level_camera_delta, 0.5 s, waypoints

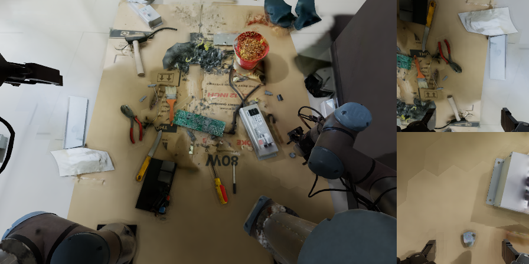R 382 741 226, 0 100 0, -47 0 88, 88. L -354 359 277, -2 89 46, -100 -2 0, 88. Camera 779, 0 92 39, 100 0 0

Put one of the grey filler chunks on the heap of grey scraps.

R499514504500507500451
